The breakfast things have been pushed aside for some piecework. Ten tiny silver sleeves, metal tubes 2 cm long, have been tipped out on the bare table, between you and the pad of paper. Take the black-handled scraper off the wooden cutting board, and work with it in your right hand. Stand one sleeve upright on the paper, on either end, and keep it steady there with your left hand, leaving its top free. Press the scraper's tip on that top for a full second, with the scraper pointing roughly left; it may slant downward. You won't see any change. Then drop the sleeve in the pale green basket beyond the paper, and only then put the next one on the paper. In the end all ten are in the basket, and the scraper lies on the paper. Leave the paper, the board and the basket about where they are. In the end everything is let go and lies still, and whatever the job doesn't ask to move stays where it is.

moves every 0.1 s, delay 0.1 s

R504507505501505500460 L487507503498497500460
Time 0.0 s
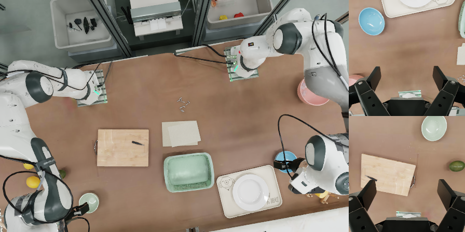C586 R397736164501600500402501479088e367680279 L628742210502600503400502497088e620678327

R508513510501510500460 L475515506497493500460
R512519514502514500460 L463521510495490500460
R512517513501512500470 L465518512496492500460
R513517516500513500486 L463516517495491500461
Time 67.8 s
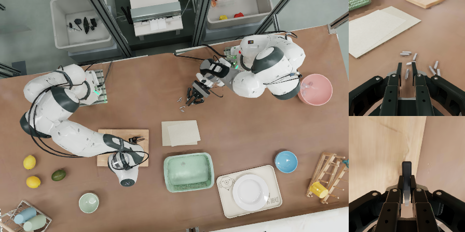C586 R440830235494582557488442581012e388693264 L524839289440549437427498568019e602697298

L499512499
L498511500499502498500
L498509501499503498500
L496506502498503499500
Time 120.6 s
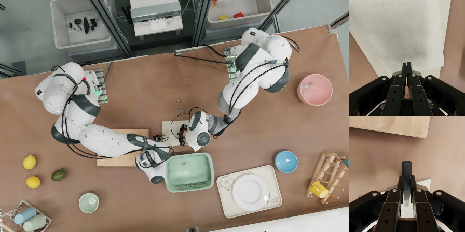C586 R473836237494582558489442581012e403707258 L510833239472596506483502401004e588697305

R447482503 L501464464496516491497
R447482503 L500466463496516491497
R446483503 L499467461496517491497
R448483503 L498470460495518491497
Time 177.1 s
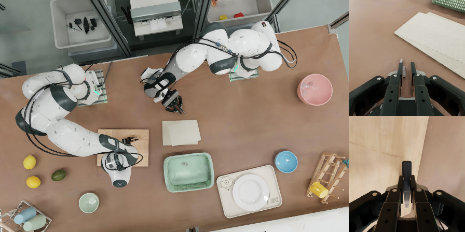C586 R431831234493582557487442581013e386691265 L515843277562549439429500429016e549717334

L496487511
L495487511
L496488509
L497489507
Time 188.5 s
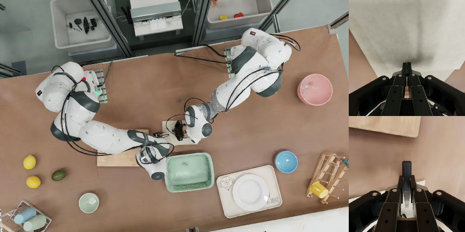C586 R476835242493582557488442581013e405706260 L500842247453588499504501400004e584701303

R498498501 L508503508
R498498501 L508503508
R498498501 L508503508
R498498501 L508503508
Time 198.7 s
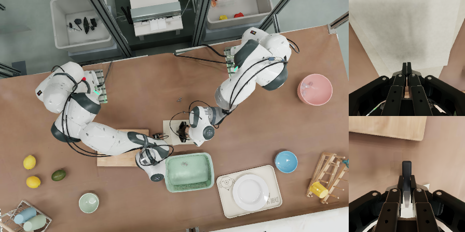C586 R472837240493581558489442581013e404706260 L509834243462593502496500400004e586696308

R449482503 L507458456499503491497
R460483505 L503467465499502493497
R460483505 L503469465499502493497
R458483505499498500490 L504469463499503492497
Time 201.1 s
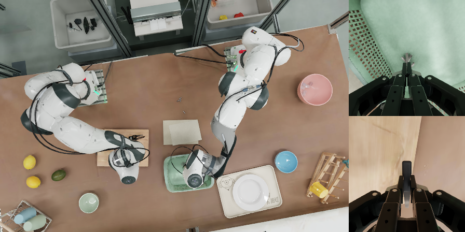C586 R440830238492582556487443581013e390691267 L521833192496600503474502404004e577724290

R503503499 L498438507493504483512
R503503499 L498444506493502485500
R503502498 L498451516492502485500
R503501498 L500459525491502483500
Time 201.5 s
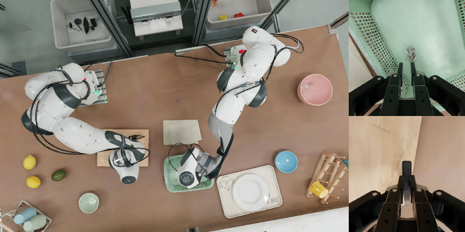C586 R440831238491582557487443581013e390692266 L519824195505600501468502405016e575721293

R503500497 L501465535491503481500
R503499498 L503468530492502484500
R502499499 L504469534491502485500
L507470535490502484500
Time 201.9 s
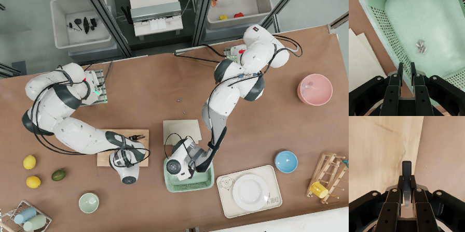C586 R440831237492582557487443581013e390692266 L515821206519598495462503408016e570715301

L508472539489503483500
L506472532490502486500
L506475533490502487500
L509478533489503486500
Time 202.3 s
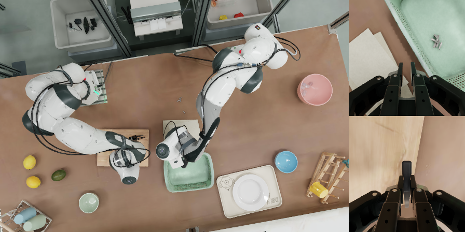C586 R440831237492582557487443581013e390692266 L514820218531595490457504410016e567710309

L511481536488503485500
L510480529488502488500
L508481530487503489500
L508481529487505489500
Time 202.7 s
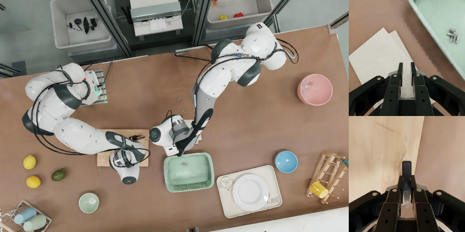C586 R440831237492582557487443581013e390692266 L516823231542589483452506412016e565707316

L507483532486506488500
L505482524487505491500
L504484525486506491500
L503484525485507491500
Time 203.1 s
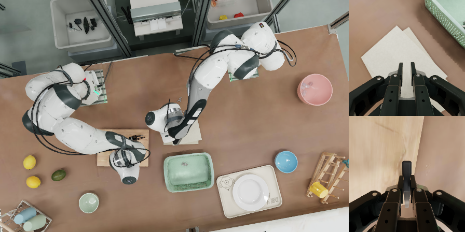C586 R440831237492582557487443581013e390692266 L517826243549583475446507416016e562705323

L503486529484509491500
L501483522486507493500
L499484523486508494500
L498484523485509494500
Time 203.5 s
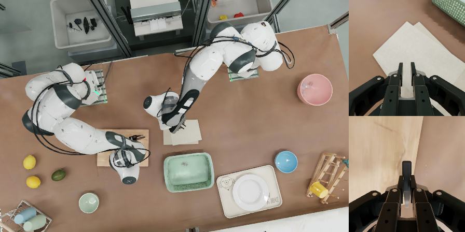C586 R440831238492582557487442581013e390692266 L518830255554576465439507421016e560704330

L499485526484510493500
L498483518485508496500
L496483520485508496500
L495484521484509495500
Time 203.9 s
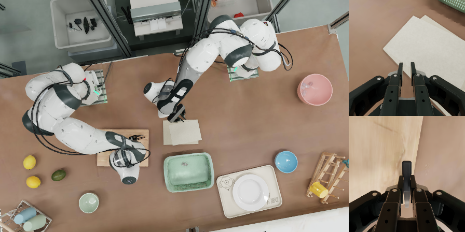C586 R440831238492582557487442581013e390692266 L518833264556570455432507427016e558704336

L495486525483511495500
L494484519484509496500
L492487517485508497500
L490488511485507498500
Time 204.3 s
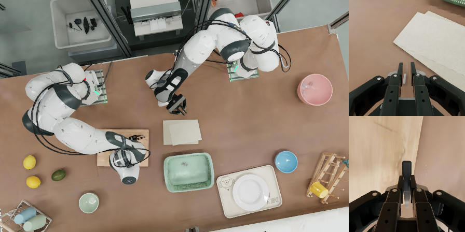C586 R440831238492582557487442581013e390692266 L520836276555562444425507434016e557704343

L489490507485507499500
L489490504486506499500
L488489502487505500500
L487486497488504501500
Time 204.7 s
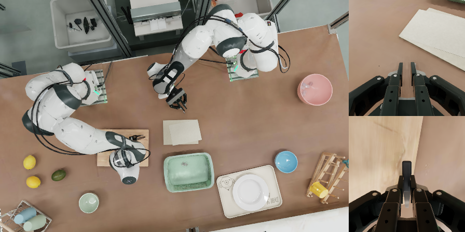C586 R440831238492582557487442581013e390692266 L520839283555556438422508438016e555706347

L486485492488503502500
L486486489489502503500
L486487488489502503500
L485488487489502503500e495506513
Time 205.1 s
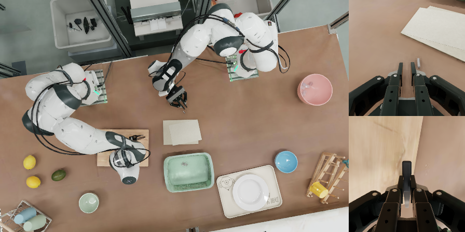C586 R440831238492582557487442581013e390692266 L521840284555554436421508439016e553708349

L483489488489502503500e494507514
L482489488489502504500
L480488489490501505500
L479486488491501506500
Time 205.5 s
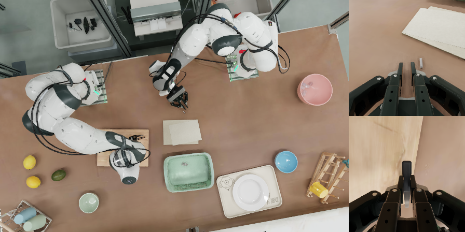C586 R440831238492582557487442581013e390692266 L522842284555552435421509440016e552709350

L479484487492501506500
L479484487492501506500
L479484487492501506500
L479484488492501506500
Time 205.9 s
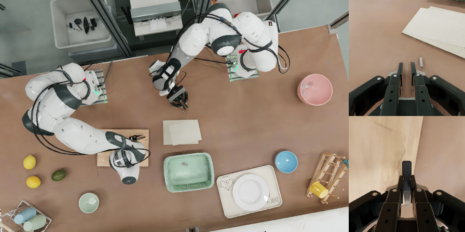C586 R440831238492582557487442581013e390692266 L522842283555552434421507439016e552710351

L481486489493501504500
L487490492495501503500
L494494496497501501500
L500497498
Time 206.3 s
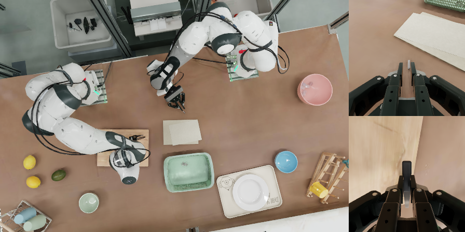C586 R440831238492582557487442581013e390692266 L516839281551551431420500440016e552710352

L503499499
L504500499
L503499500
L502499500
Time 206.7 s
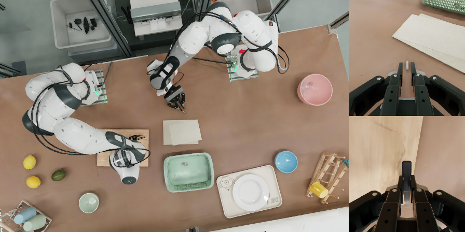C586 R440831238492582557487442581013e390692266 L516839281552550431420500440016e552710352

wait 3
L503502496
L506503493
L507504492
L508506492
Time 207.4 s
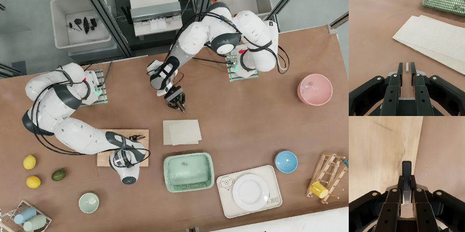C586 R440831238492582557487442581013e390692266 L517838279552549430420500440016e552710352

L508508492
L508509492e499502502
L507509494e499502504
L505510496
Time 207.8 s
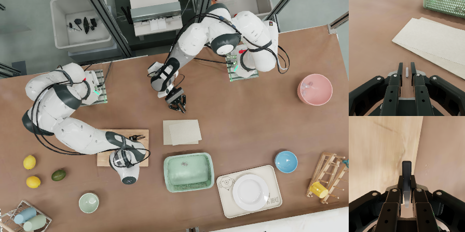C586 R440831238492582557487442581013e390692266 L519839277553548430420500440016e551711352

L504511500
L503511503
L502511504
L502509504
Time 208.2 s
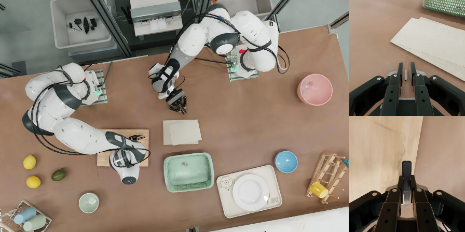C586 R440831238492582557487442581013e390692266 L519840276552548430420500440016e550712352

L502508503e499502507
L501507503e499502507
L502506504
L503507506503499501500
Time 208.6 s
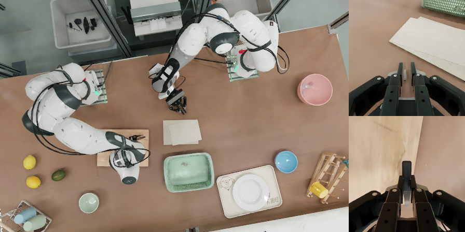C586 R440831238492582557487442581013e390692266 L519840275552547429419499441016e550712353

L503507506503499501500
L504506505503498501500
L503504503
L502502501
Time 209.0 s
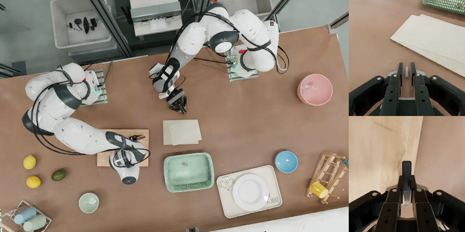C586 R440831238492582557487442581013e390692266 L520842276552549430420499440016e550712354

hold
hold
hold
hold
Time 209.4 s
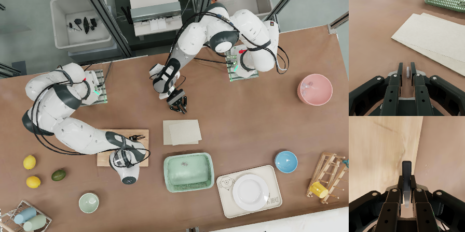C586 R440831238492582557487442581013e390692266 L520842276552550431420500440016e550712354

hold
L500501501
L500503501
L500503501500500500484
L500503500500500500484
L500502500500500500486
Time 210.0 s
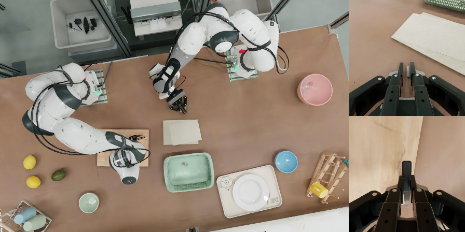C586 R440831237492582557487442581013e390692266 L520843276552550431420500440009e550712354

hold
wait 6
L500495500503498502497
L500488500506496504497
L500483499511491509497
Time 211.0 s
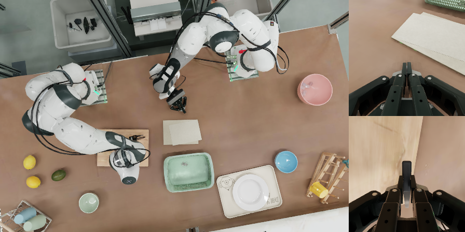C586 R440831237492582557487442581013e390692266 L520843277553551432421500439004e551711353

L501479498515488513497
L501476496517486516497
L503473495518485517497
L504474497518485518497
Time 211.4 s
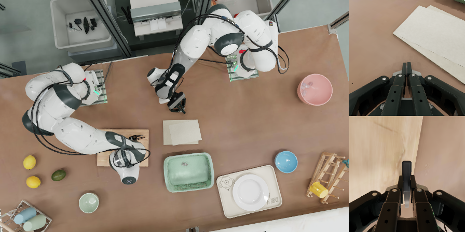C586 R440831237492582557487442581013e390692266 L519840275553566447429500429004e555706348

L504476500517486519497
L504479503516486519497
L504480504515486519497
L503481504514486520497
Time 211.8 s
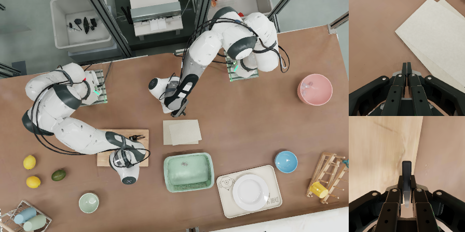C586 R440831237492582557487442581013e390692266 L519836273547581464440499420004e562699341

L502481504513486520497
L502481503512487521497
L502480502512487521497
L500481500511487522497
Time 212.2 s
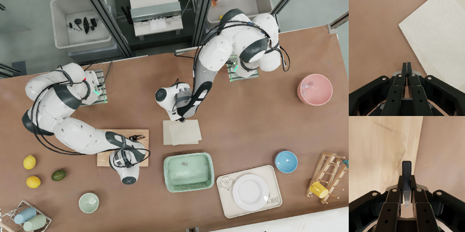C586 R440831237492582557487442581013e390692266 L518834272534592481453499412004e570693335

L499481499510487522497
L497482496509487522497
L495484494508487522497
L491486490507487522497
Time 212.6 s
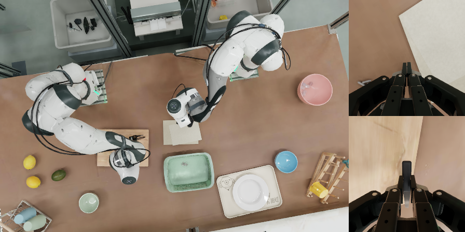C586 R440831237492582557487442581013e390692266 L517832269514599495468499405004e577689331

L488488486506487522497
L482491479505487522497
L478493473504487522497
L483494479503491516497
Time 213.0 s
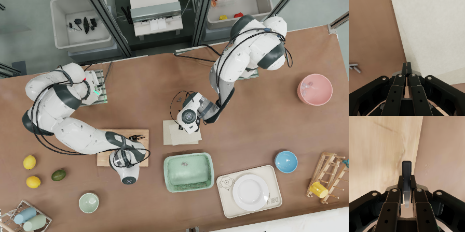C586 R440831237492582557487442581013e390692266 L512830262491600501483500401004e580689327

R515500502 L482498478502493514497
R530501504 L477500477501493514497
R542502506 L473500474501493514497
R551504507 L473503474501493514497
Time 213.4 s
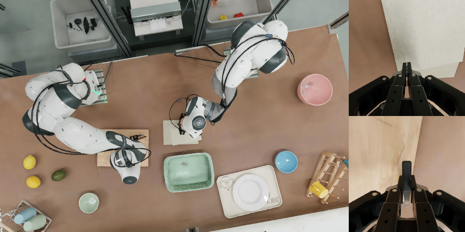C586 R444830238493582557486443581013e392693266 L508831255474596501495499400004e581690322

R555507507 L474505474501493513497
R554511506501501503490 L475506475500494512497
R555514505501502503490 L480509482500497509497
R554516504501502503490 L483511489500499506497
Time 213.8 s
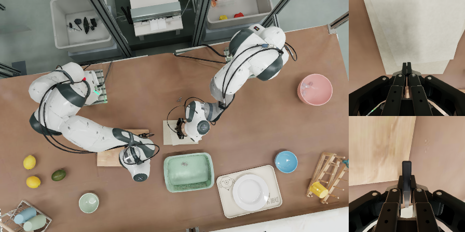C586 R458829241492583556485444581013e396695266 L504834248463593499502500400004e580694316

R545516503501502503490 L486508494500500504497
R541517503501502503490 L488505497500501503497
R537517502501502502490 L489501498500501503497
R534516502501503502490 L490499499500501503497
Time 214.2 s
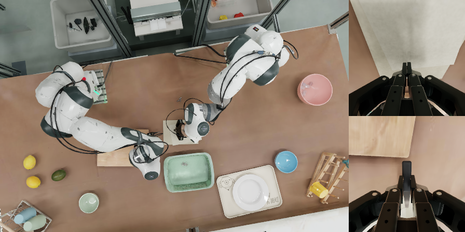C586 R469831242491583556485444581013e401700264 L503839248463593499503500400004e578697313

R528514502501503502490 L491497498500501503497
R520512501501503503490 L492498499500501503497
R514510501501502503490 L492499499500502503497
R510509501501502502490 L492501499500502503497
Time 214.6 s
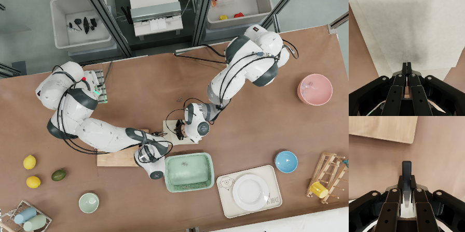C586 R474833243492582556485443581013e404703263 L504840248462593499503500400004e578698312

R509508500501502502490 L492501499
R508508501500502502490 L492501499
R508508501500502502490 L492500499
R507508501 L491499499
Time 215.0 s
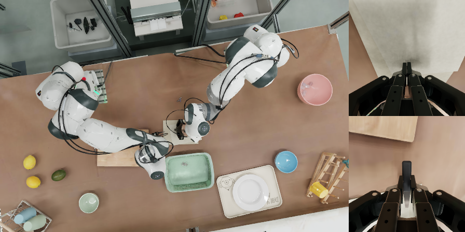C586 R475833243492582556486443581013e405704262 L504842248462593499503500400004e578699311

R506507501 L491498499
R504504500 L491499499
L492500499
L492502499
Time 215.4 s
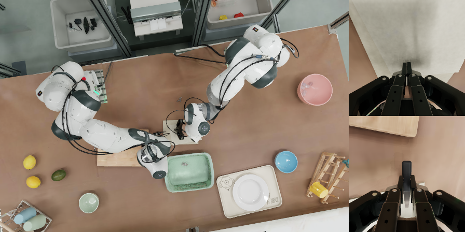C586 R477835243491582557487443581013e406706261 L504842248462592499503500400004e578699311

R498497499 L492503500
R497497500 L493504500
R497498500 L493505500
R497498500 L493505500
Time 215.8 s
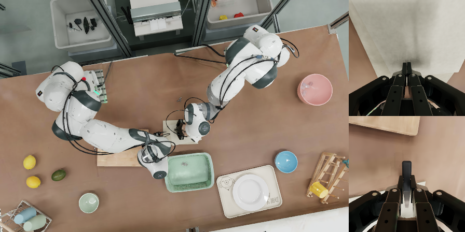C586 R477835243491582557487443581013e406706261 L504842248461592499503500400004e578699311

R497498500 L493505501
R497498500 L493505501
R497498500 L493505501
R497498500 L493505501
R498498500 L493505501
R498498501 L493505501
R498499501 L493505501
